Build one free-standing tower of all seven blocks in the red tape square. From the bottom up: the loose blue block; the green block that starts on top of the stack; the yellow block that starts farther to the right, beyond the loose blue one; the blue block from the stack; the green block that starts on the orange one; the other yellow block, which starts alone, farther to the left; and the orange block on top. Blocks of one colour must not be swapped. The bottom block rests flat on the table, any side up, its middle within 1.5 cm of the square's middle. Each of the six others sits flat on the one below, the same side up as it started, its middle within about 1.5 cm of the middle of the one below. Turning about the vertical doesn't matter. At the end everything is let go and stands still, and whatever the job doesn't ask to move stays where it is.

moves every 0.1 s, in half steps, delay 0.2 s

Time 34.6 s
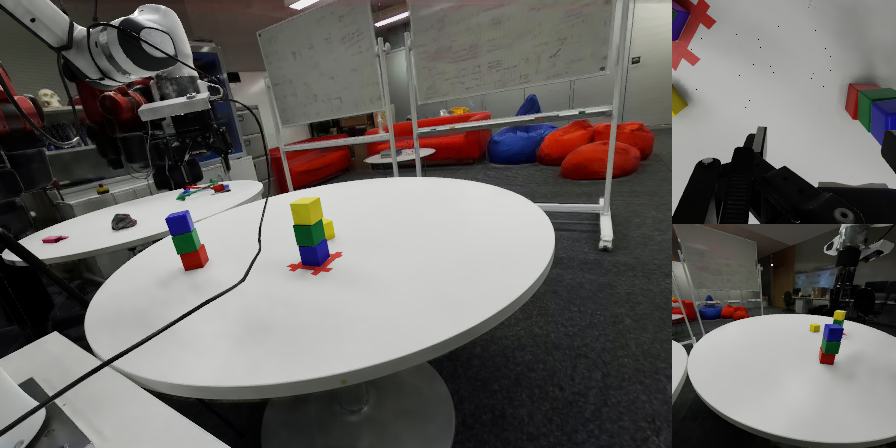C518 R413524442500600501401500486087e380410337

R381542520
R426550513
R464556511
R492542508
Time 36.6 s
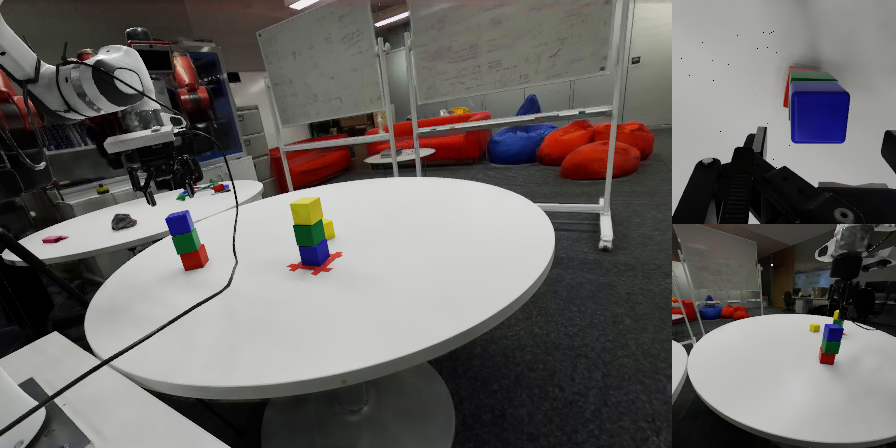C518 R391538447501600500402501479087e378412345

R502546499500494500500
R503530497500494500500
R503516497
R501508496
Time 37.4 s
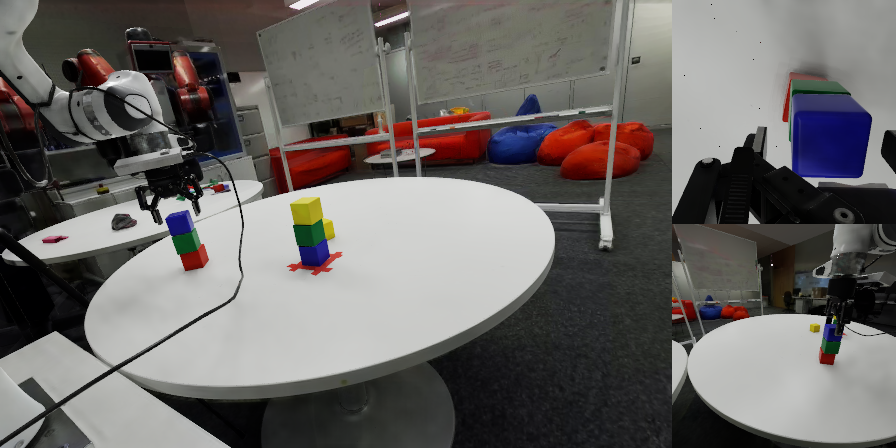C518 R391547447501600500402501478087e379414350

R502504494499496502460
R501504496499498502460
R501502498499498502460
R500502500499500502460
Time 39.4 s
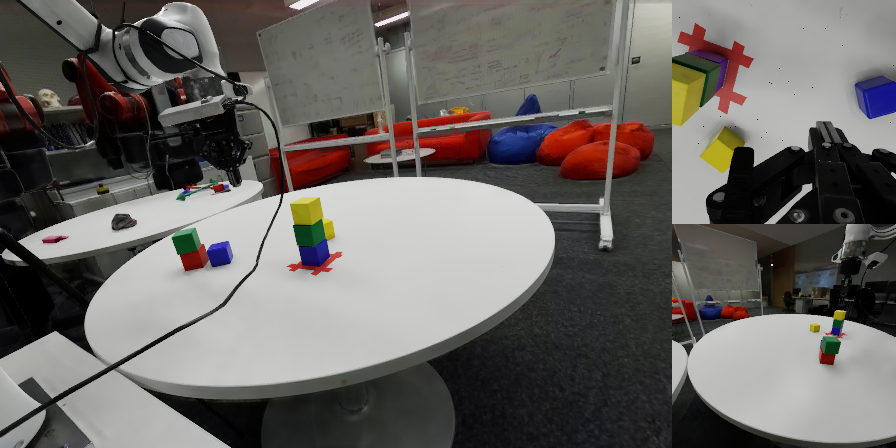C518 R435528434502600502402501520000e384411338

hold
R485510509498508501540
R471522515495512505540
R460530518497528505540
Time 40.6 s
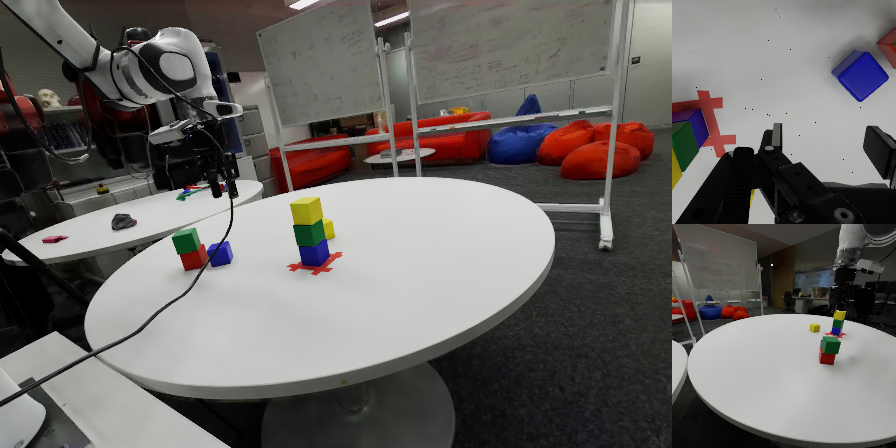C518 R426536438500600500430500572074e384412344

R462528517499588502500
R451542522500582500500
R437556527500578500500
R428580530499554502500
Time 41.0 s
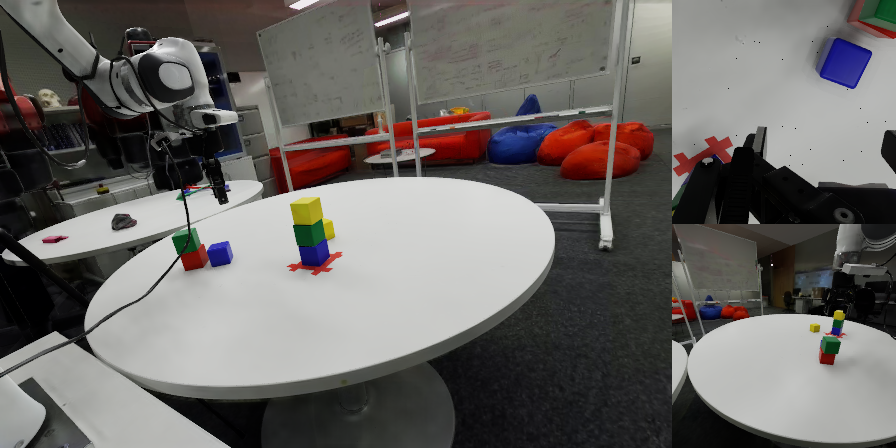C518 R422540440500600500466500594087e384413347

R425596532498532501500
R446590525498516501500
R467578516498510501500
R485550510499506502500
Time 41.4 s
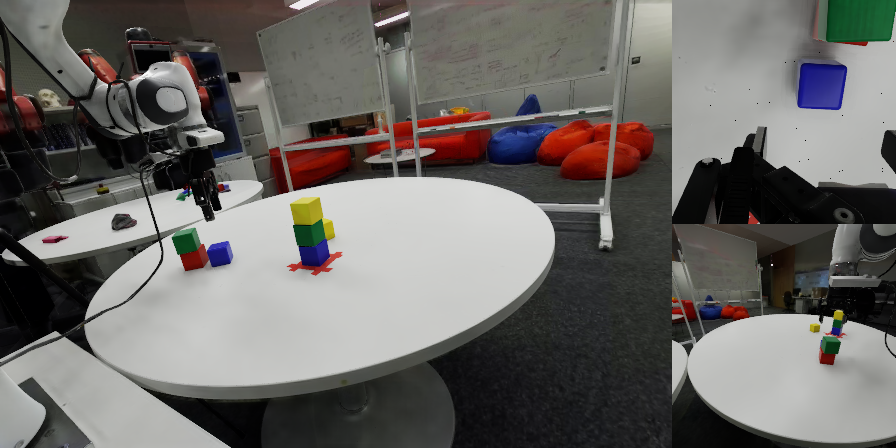C518 R413551444500600501486499599087e384416353

R492524508
R494506509
R494496507
R494496507
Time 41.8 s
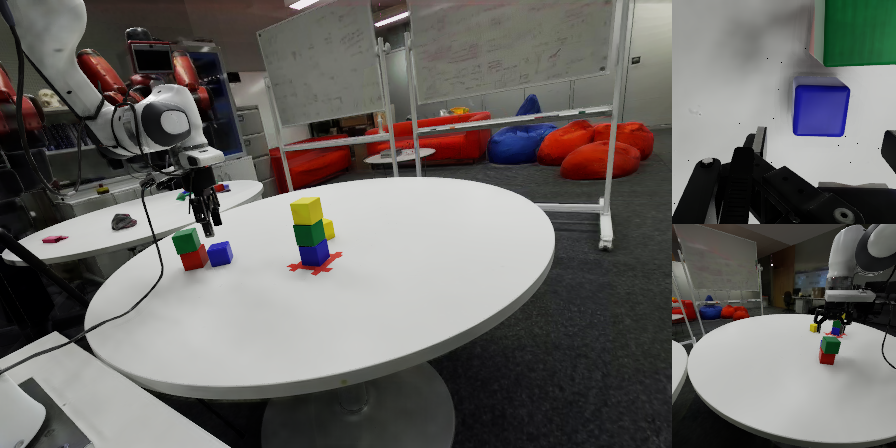C518 R411558445500600500487500599087e385418358

R494496507
R495496505
R495496505
R493498502
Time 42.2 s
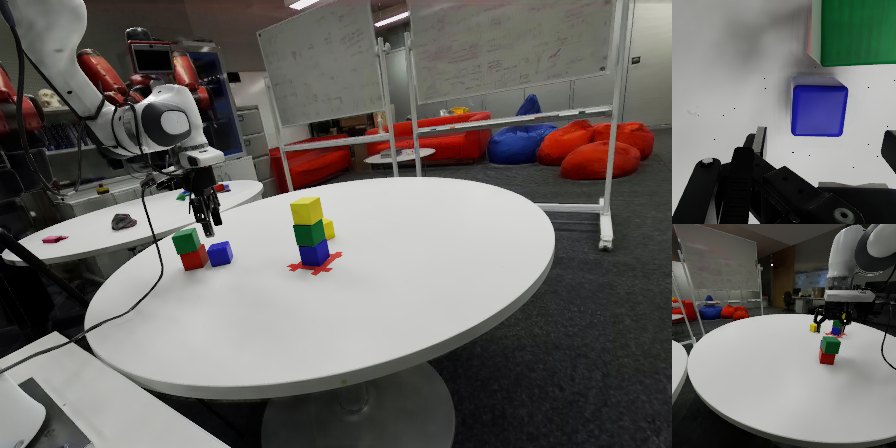C518 R411558445500600501488499599087e385418358

R494498498
R497500497
hold
R501500496
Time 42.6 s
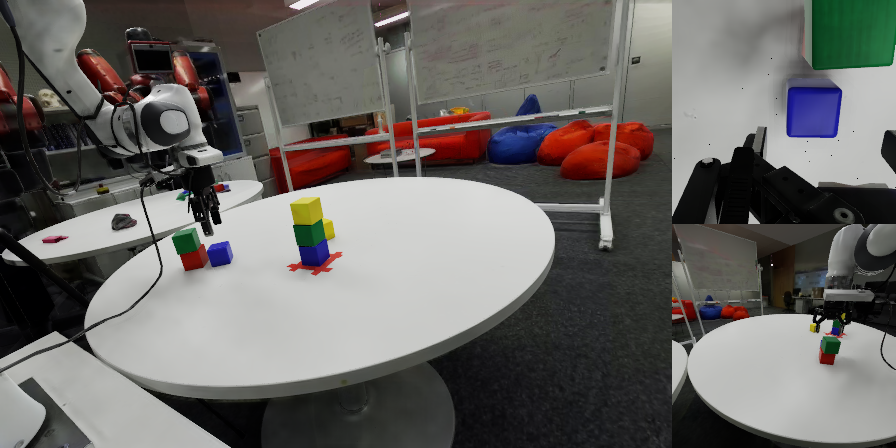C518 R410558446500600501489499599087e385418358

hold
hold
hold
hold
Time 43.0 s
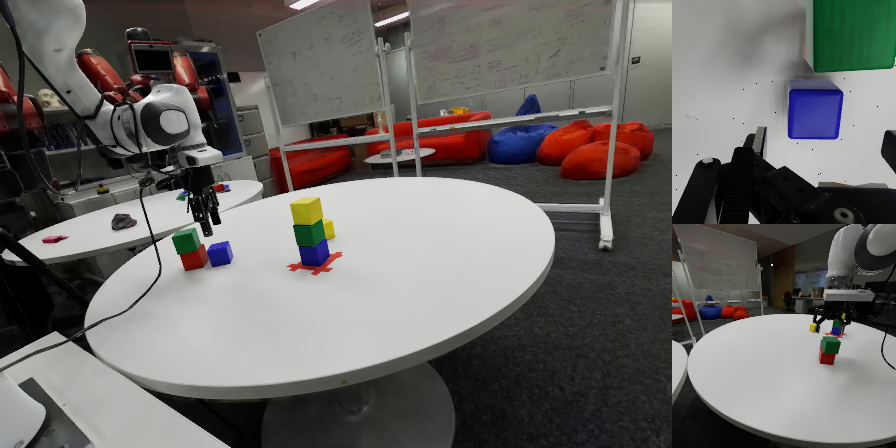C518 R410558446499600500489499599087e385418359

R502518499
R502536499
R500562500499498498500
R501584502
R502582509
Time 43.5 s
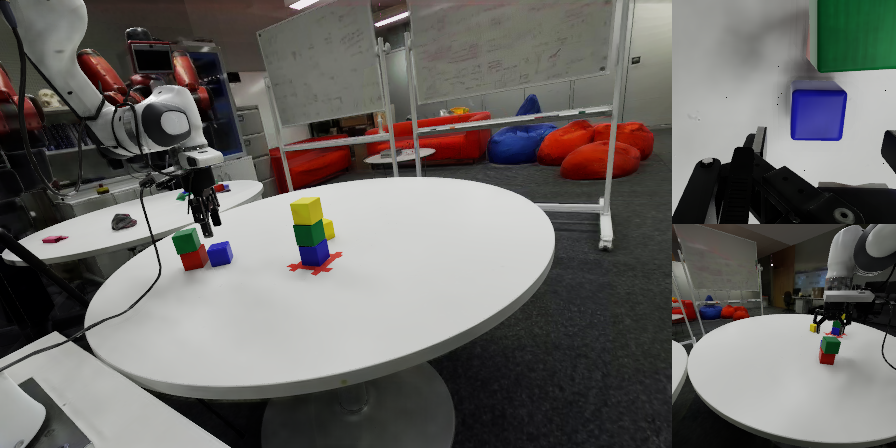C518 R410560444499600499489501599087e386420360

R504572509
R505552512
R507534514
R505518514
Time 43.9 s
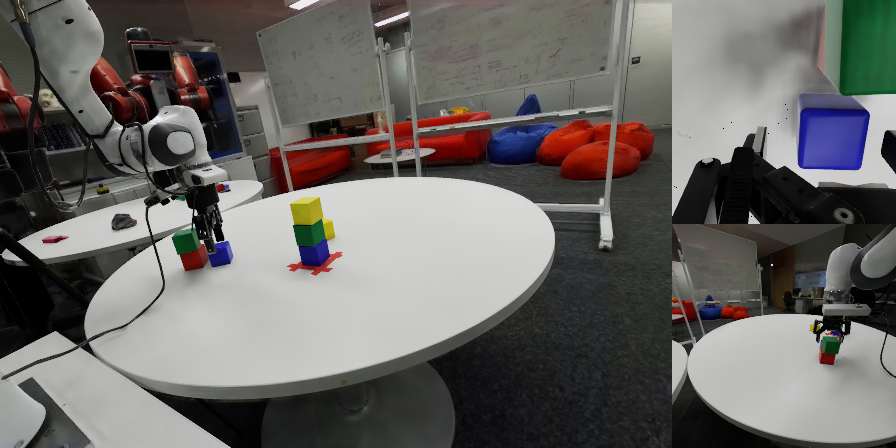C518 R410571444499600497488502599087e387423366

R505510514
R503506511
R504504509
R504506509505498497460
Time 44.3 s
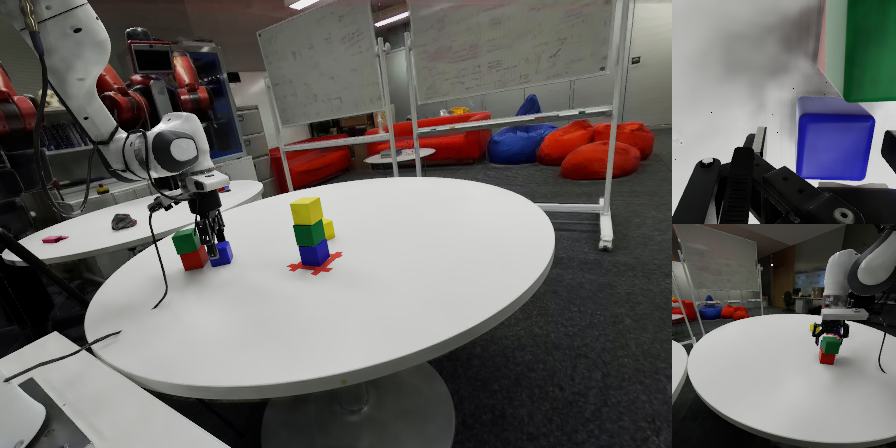C518 R410572444499600498488502599087e387425368

R504506507505498497460
R503506505504498499460
R501506502502498499460
R501504498501498498460
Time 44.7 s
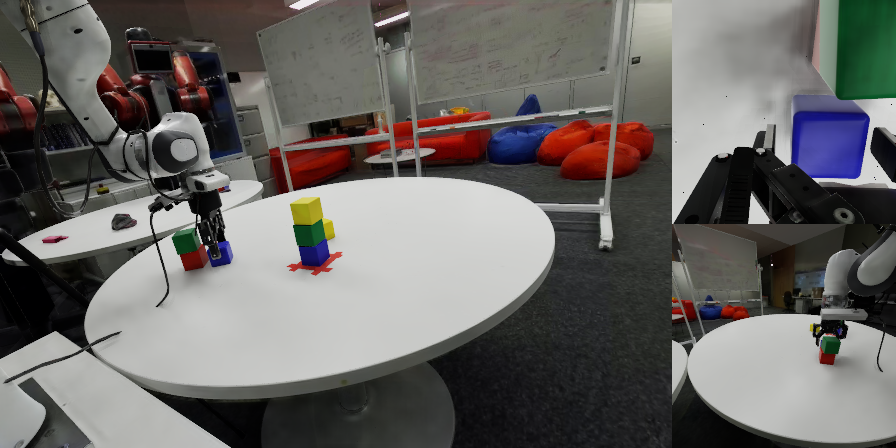C518 R410572446500600499488501599065e387425368

R501500498500498500460
R501486496500500500460
R501472496500500500460
R512440493500500500460
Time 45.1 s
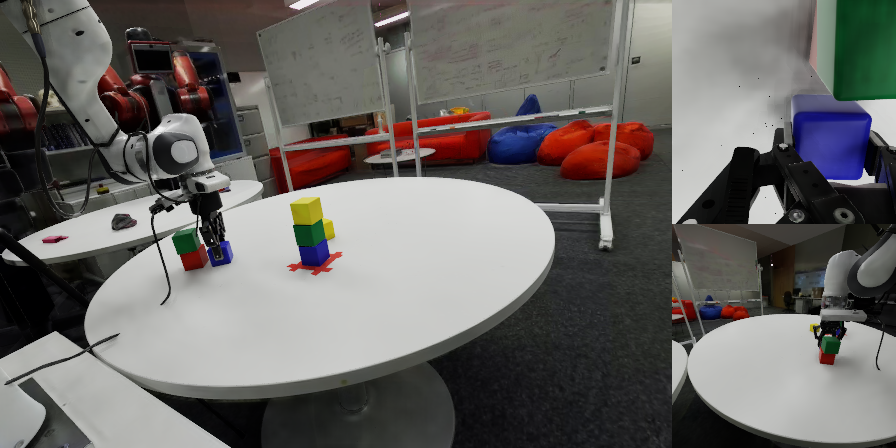C518 R410573446500600500488500599050e387425368

R522410489
R548380475
R570362463
R598356450498492501490
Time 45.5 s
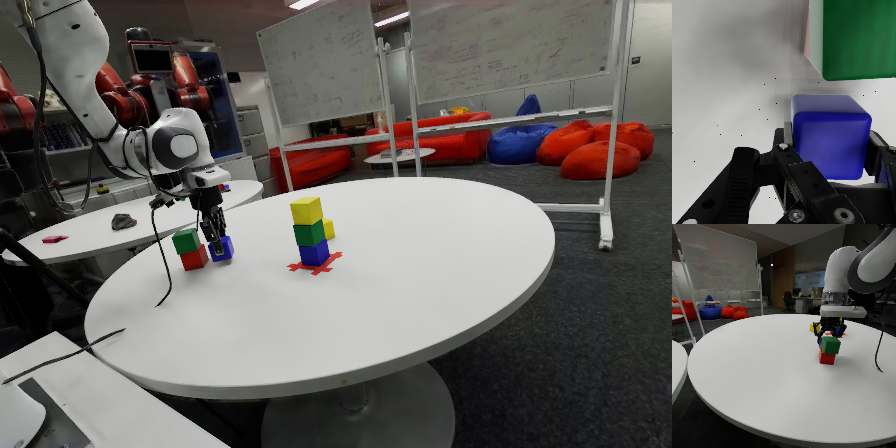C518 R413566447501600501489499599050e387422364

R617358440498486501490
R622372437496462501490
R620386439495442503490
R608404446495426503490
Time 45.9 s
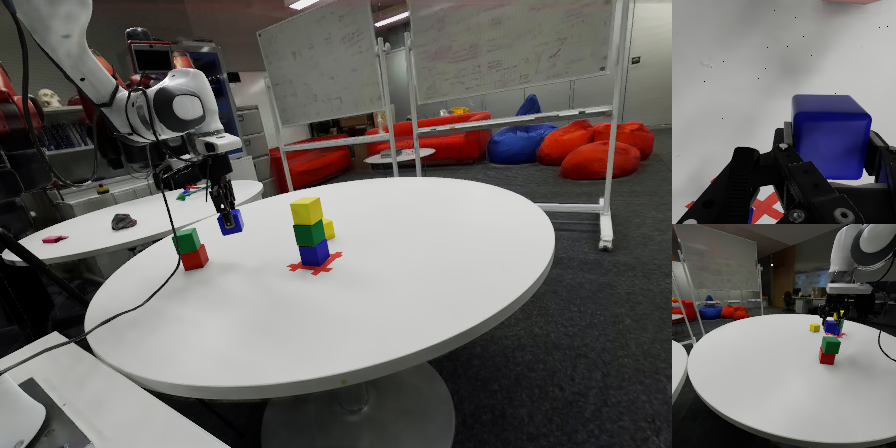C518 R429548441501600501484499599050e387416353

R599418454495418503490
R594428459495416503490
R594434459495414503490
R607436454496416501490
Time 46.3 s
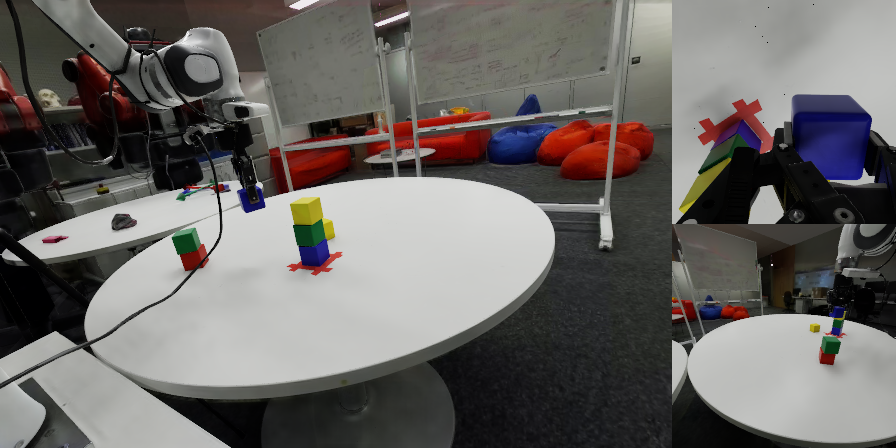C518 R446536435501600501449500586050e389414346

R623436450498416501490
R625456450497438503490
R621476451497458503490
R582510470497476505490
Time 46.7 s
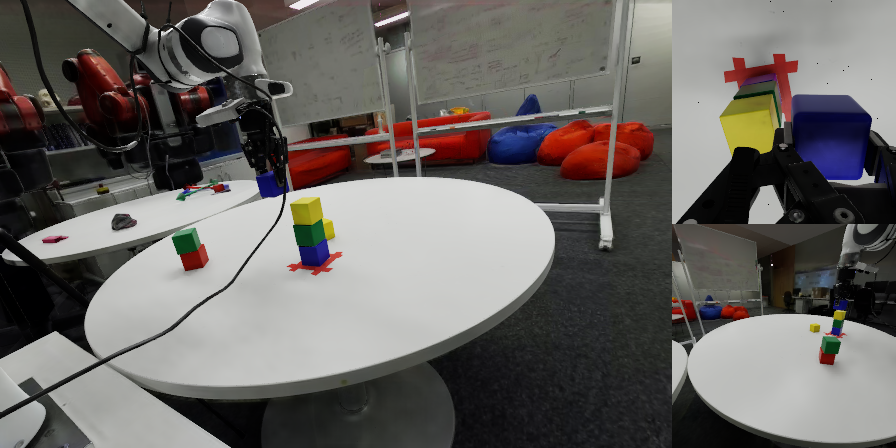C518 R464529428502600501420501560050e392414345

R549536488497486505490
R518540503498492506490
R505532512500494506490
R503514513503496505490
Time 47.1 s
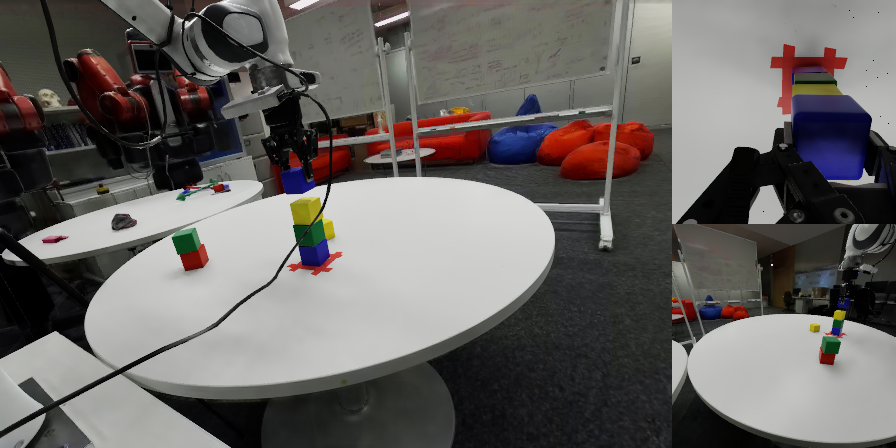C518 R474532422502600499415502553050e396415346

R503500513
R503492513
R503488513
R501490513
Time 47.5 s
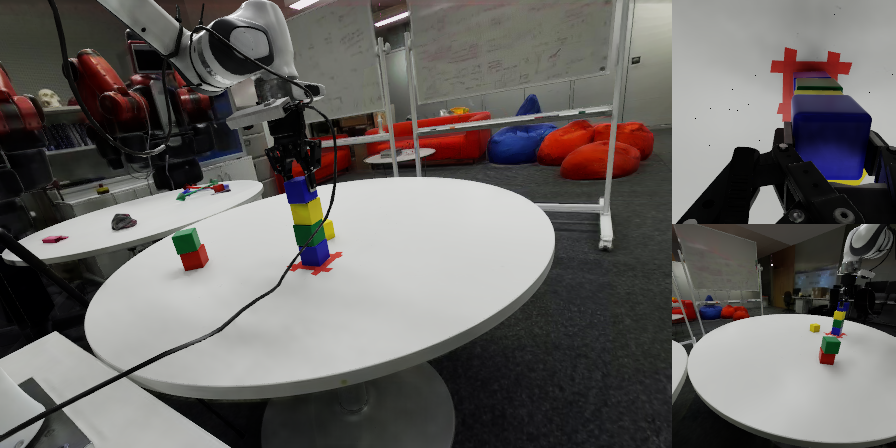C518 R475535422501600498415502552050e397417349

R502492509
R499496504
hold
hold
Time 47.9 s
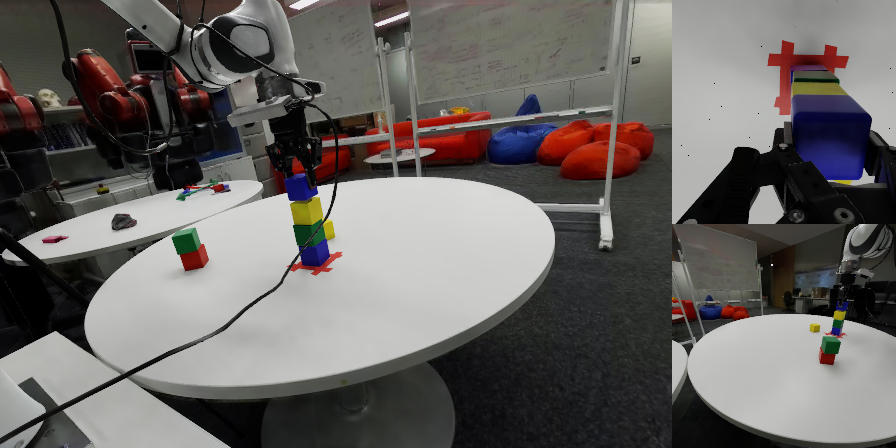C518 R475534424501600500414500551050e397417349

hold
hold
R498504499
R498506501
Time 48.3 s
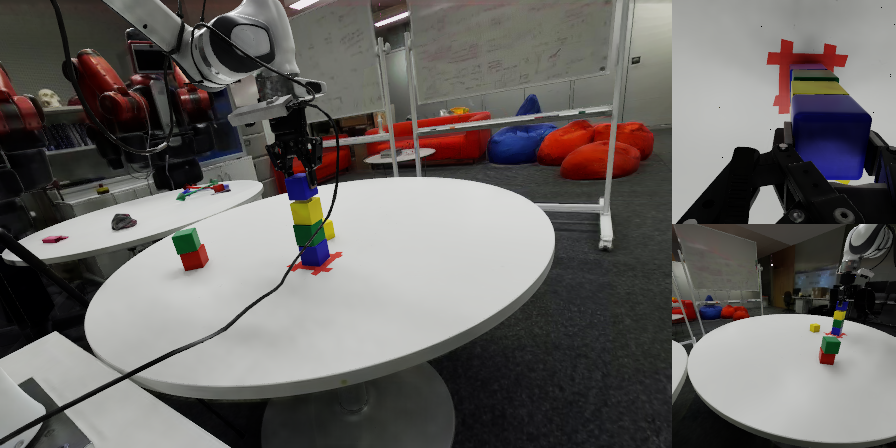C518 R475534424500600500414500551050e397417349

R498508501
R499510502
R500508500
R502504501
R502502501500500500537
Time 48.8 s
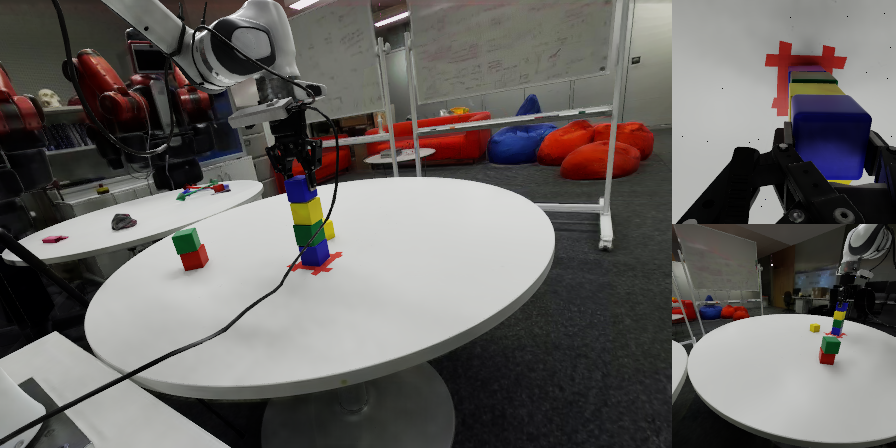C518 R474535424499600500414500551050e398417349

R502502501500500500537
R502502501500500500537
R500502500500500500530
R500482500500500500521
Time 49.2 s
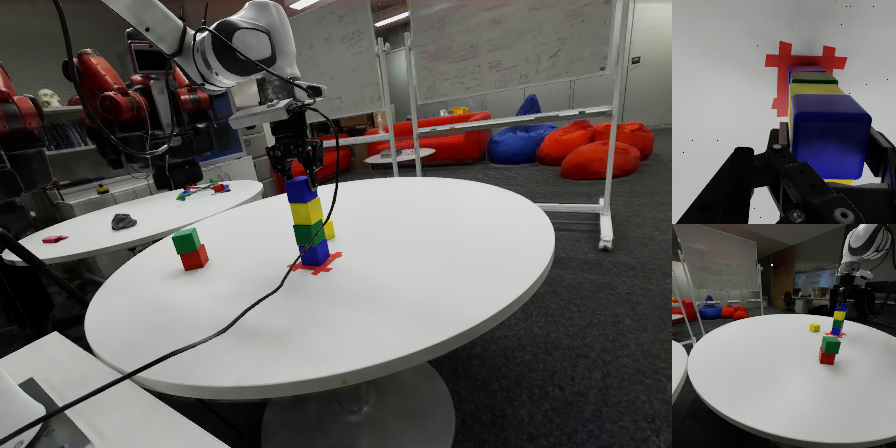C518 R475535424499600500414500551065e398417349

R500462500500500500512
R491432502
R481408501498498499500
R435410510499490498500
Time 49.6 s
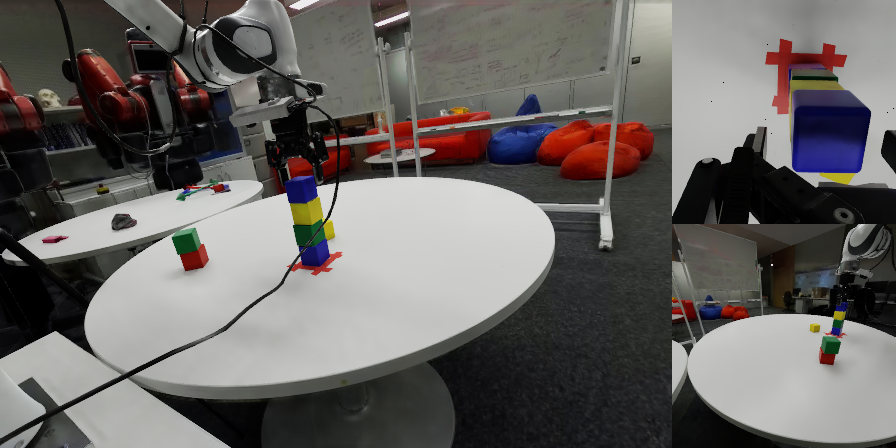C518 R475533425499600500414499551087e397417348

R394424517499484498500
R353456523499470498500
R326482524497460495500
R317506520497448495500
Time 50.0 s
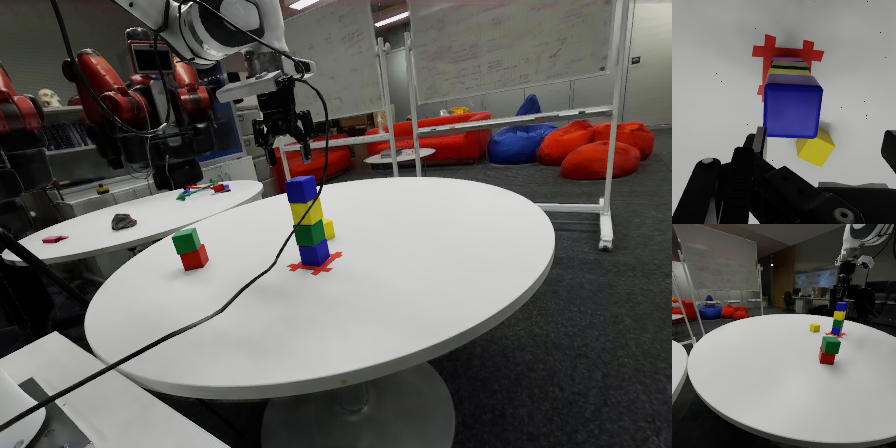C518 R465521431498600501410497544087e392414345

R318518516497440495500
R326526516500436494500
R334532518502434492500
R338540519504440493500
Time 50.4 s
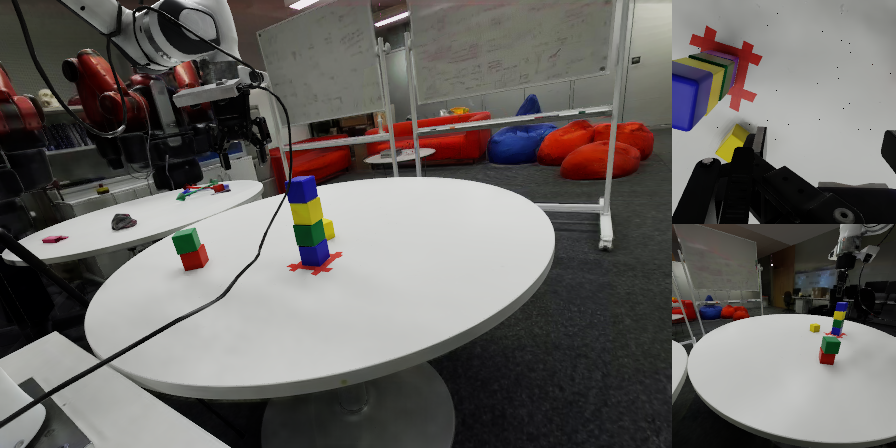C518 R437523437496600499402496518087e385412341

R339546521504446493500
R345556523504460493500
R349564524504470493500
R373576520504482493500
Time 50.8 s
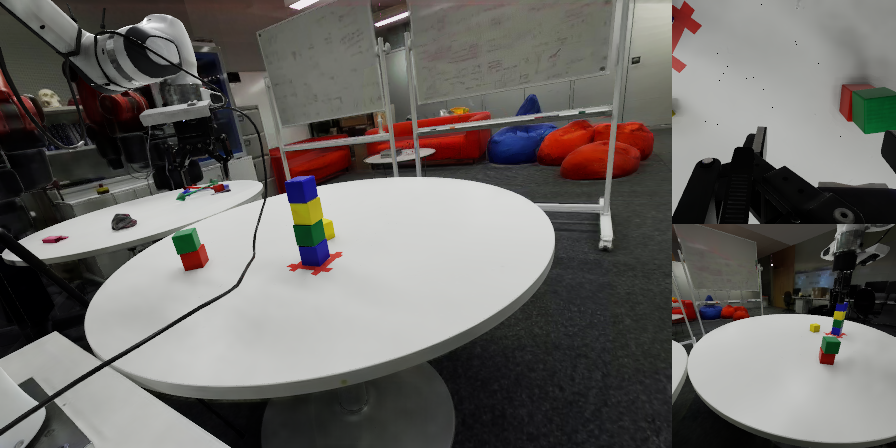C518 R411529443497600498401496490087e381412341

R395586520504494493500
R439582511502500492500
R474574505502502492500
R496548501503502495500
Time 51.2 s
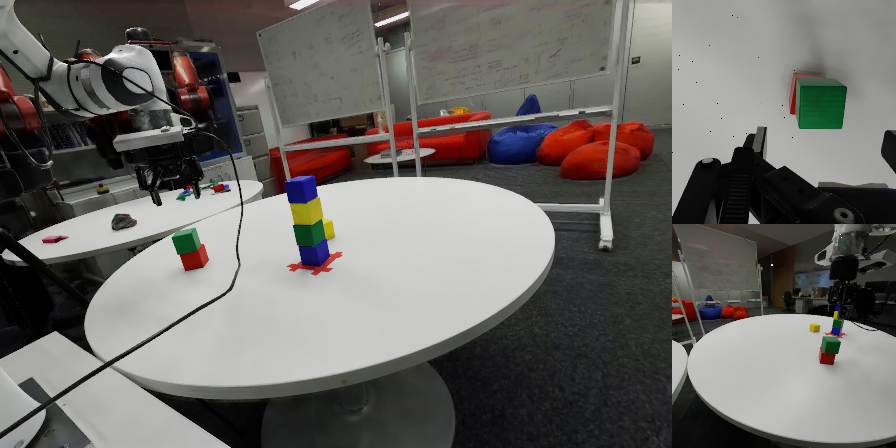C518 R392539446497600498402497481087e379413346

R504528499503504495500
R505510497504502493500
R507502498504502493500
R507500498504502493500
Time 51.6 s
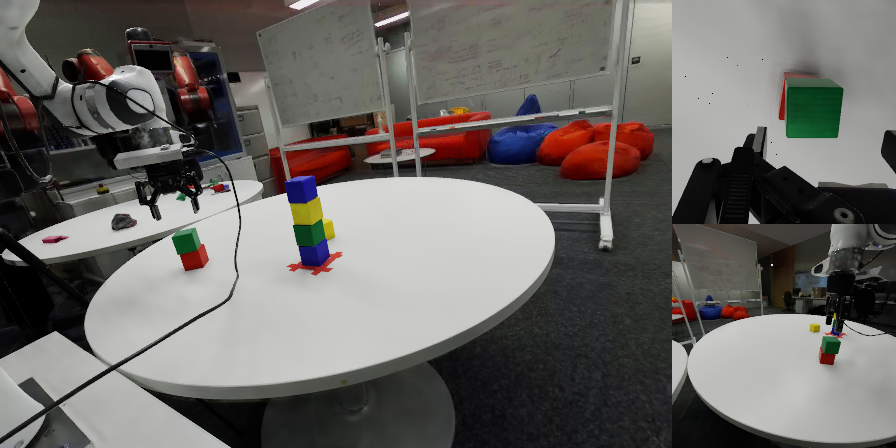C518 R390545447497600498402497481087e380414350

R505500497504504493500
R503500495503502495500
R502500492
R500498492
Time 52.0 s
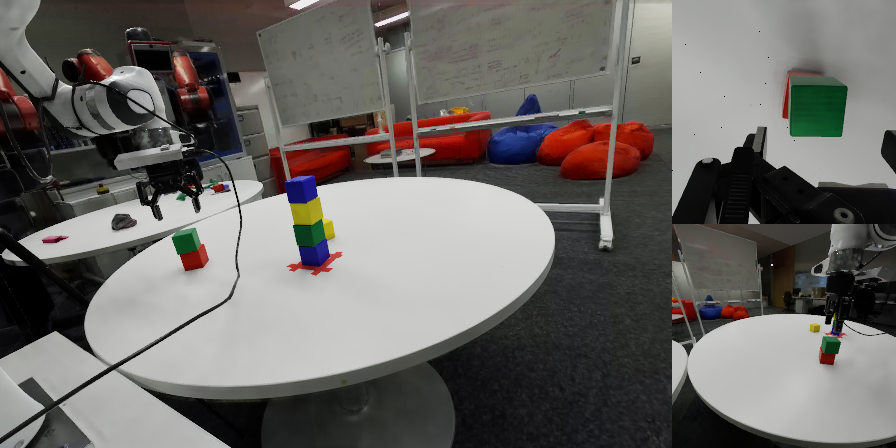C518 R391546448499600499402499482087e380414350

R500496494
R499494496
R501496498
hold
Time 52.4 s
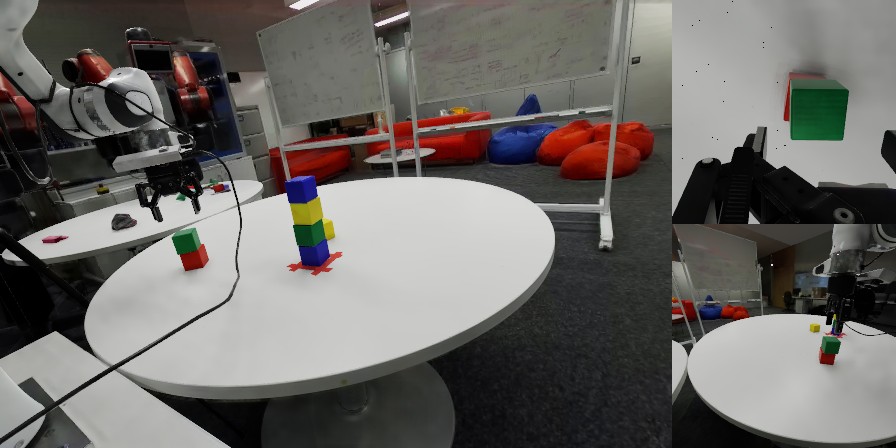C518 R391546447500600499402500482087e380414350

hold
hold
hold
hold
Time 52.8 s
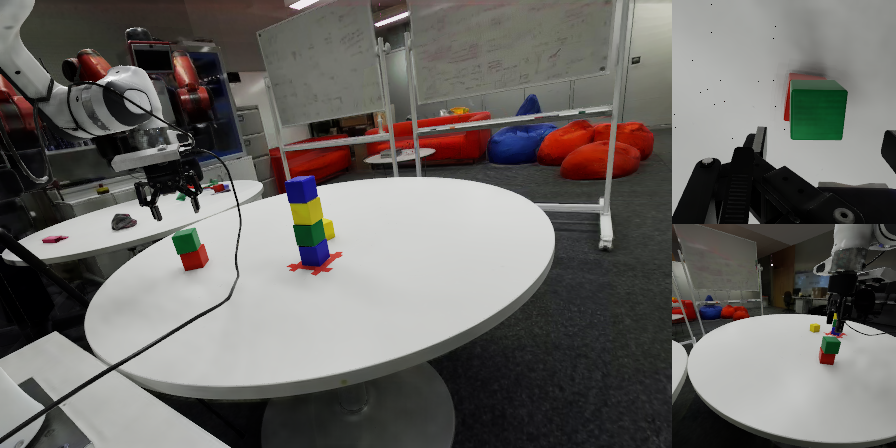C518 R391545446500600500402500482087e380414349

R499520502
R498536499
R498564501
R498586501500498500500
R499584504
R500574506
R500552508
